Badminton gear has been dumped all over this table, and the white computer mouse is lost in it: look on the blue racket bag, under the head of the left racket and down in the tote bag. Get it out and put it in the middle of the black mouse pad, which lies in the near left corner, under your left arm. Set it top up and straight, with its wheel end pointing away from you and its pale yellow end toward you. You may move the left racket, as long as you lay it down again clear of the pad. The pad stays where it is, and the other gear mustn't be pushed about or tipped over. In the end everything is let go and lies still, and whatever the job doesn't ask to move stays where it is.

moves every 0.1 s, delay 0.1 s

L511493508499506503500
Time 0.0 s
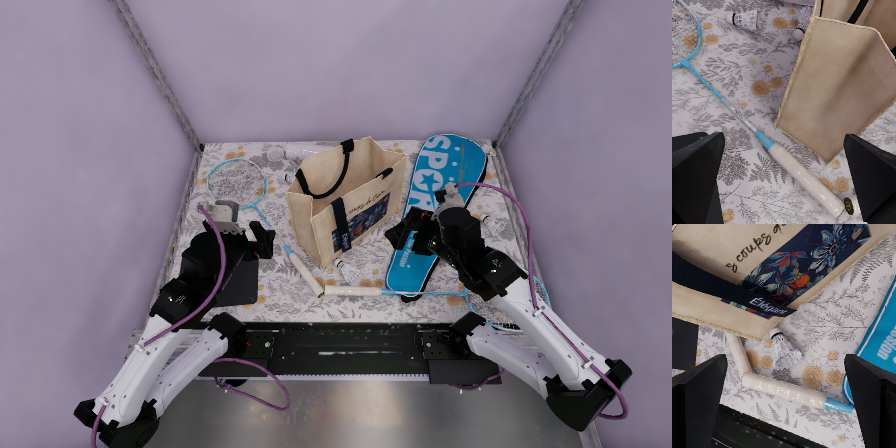C560 R539683349458548577585551514083 L451676349523528593596481482083

L522487517497513506500
L542477532495523510500
L557465543495532512500
L570465548496537513500
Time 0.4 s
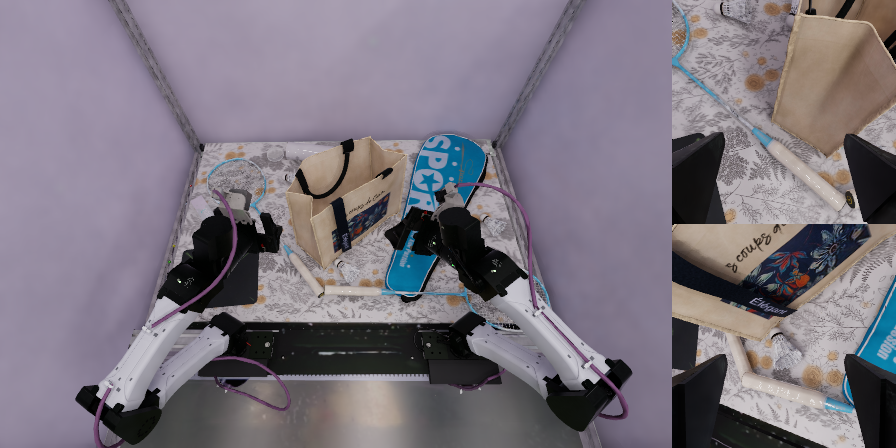C560 R539683349458548577585551514083 L457676355530538588595486474083

L576472548497540513500
L573481541497537512500
L568487535497535511500
L558484526500530509500
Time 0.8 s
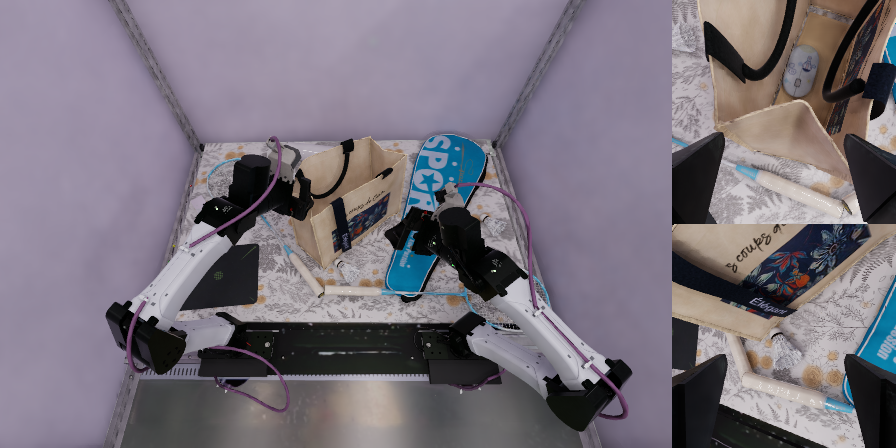C560 R539683349458548577585551514083 L478673373548554569584494446083

L549485521501526507500
L534488512501520506500
L525489506501515504500
L514489499501511502500
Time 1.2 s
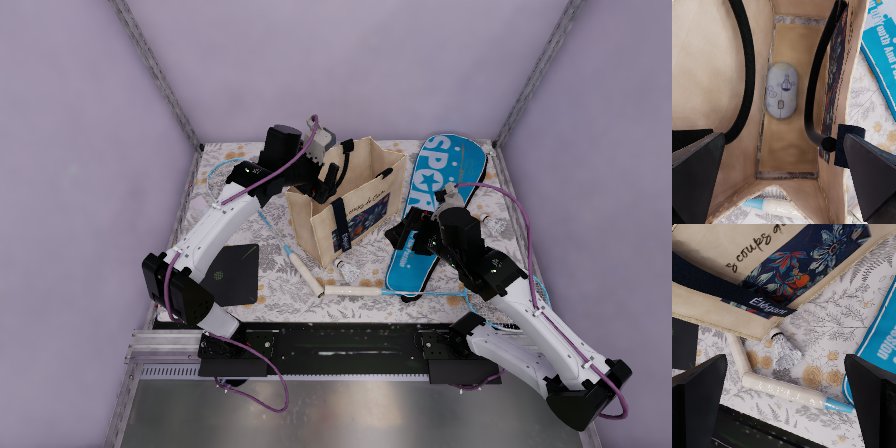C560 R539683349458548577585551514083 L492673382557560556571498429083

L508488496502508500500
L506487495502506499500
L505487496503505498500
L505486497503504498500
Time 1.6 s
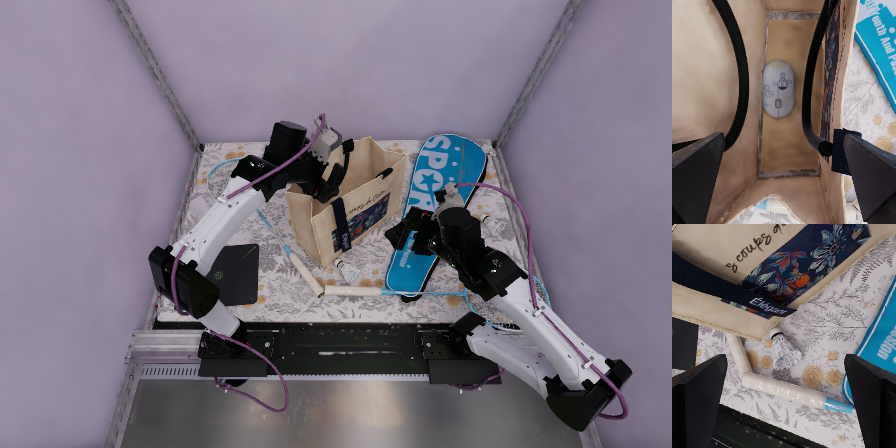C560 R539683349458548577585551514083 L493674382558562552567499426083

L505486498503504498500
L505486498503503498500
L504489499502502498500
L502496499
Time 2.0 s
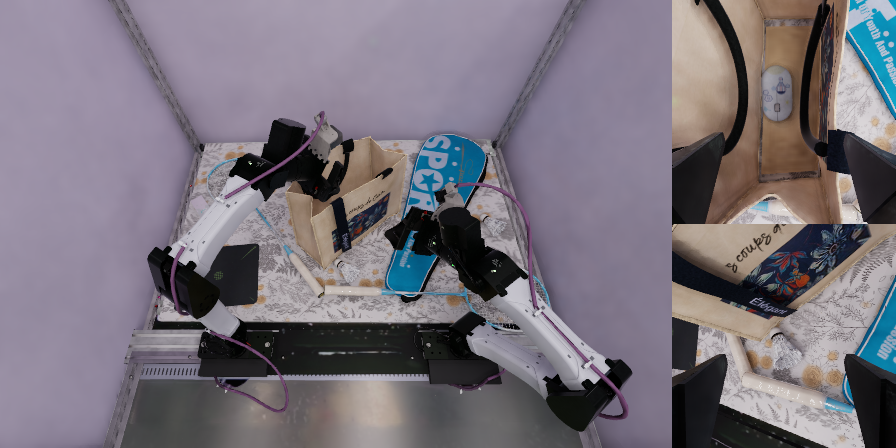C560 R539683349458548577585551514083 L494670382561560552565499424083

hold
hold
hold
hold
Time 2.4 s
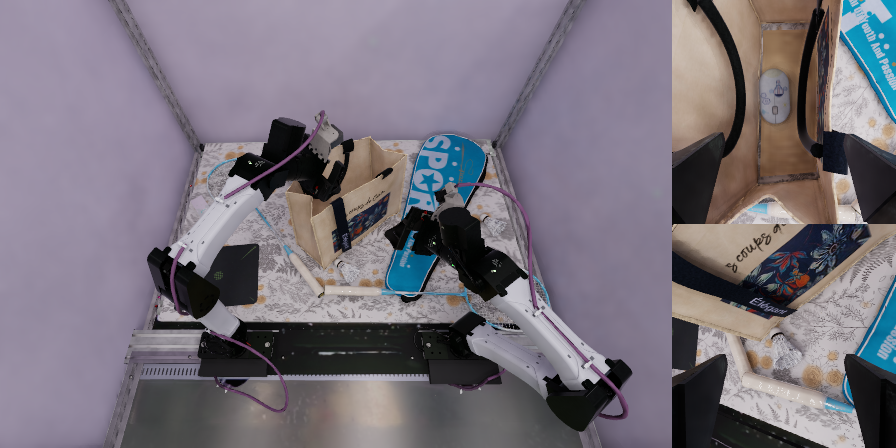C560 R539683349458548577585551514083 L495670382562559552565499424083

L504510510498499503460
L508519521496499505460
L514533533494498508463
L516547539491498511491
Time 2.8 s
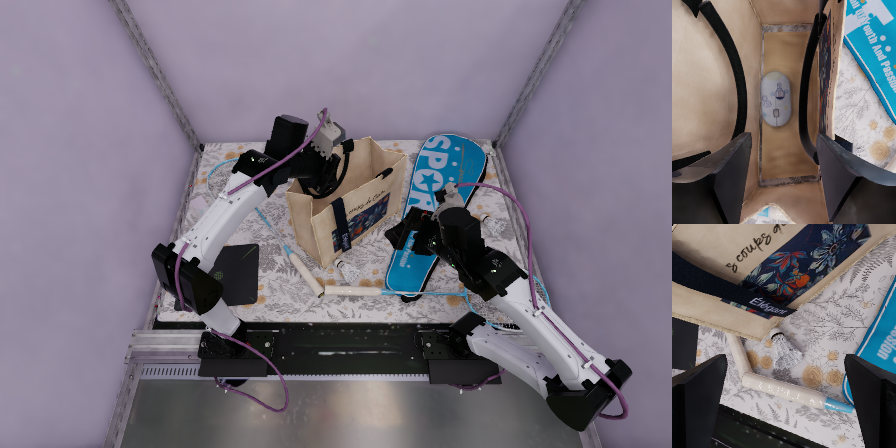C560 R539683349458548577585551514083 L497671385561561551564499423044

L514554533491497512494
L513553527491497513500
L511550518493498512500
L511545515494498511500
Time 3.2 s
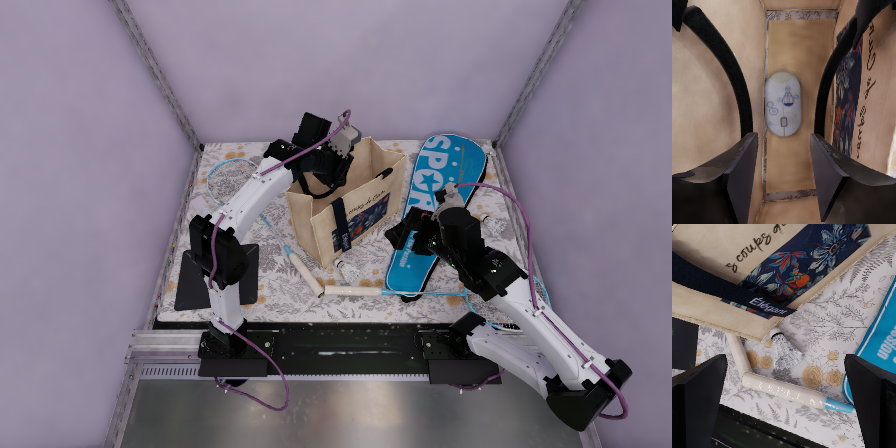C560 R539683349458548577585551514083 L503687395554572544565497424036

L509543511495498510500
L506541508495498510500
L504538504495498510500
L503535502495498509500
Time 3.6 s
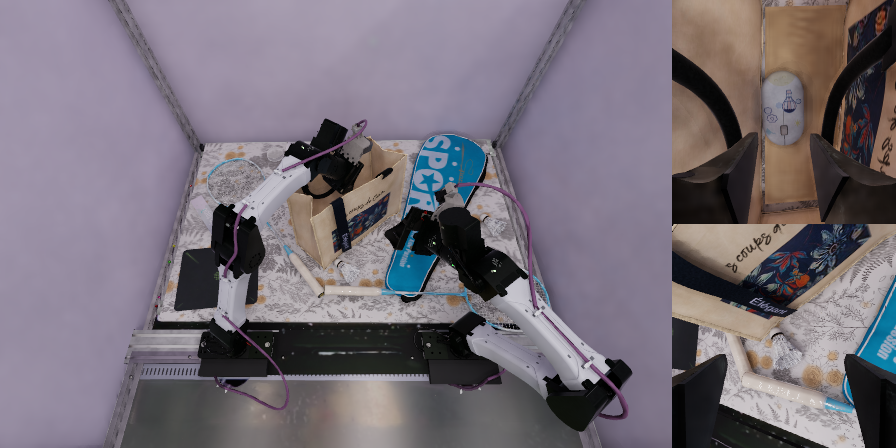C560 R539683349458548577585551514083 L507700397548579539565498424036

L501532501496498508500
L499531500496498508500
L496527501497497507500
L495525501497497507500
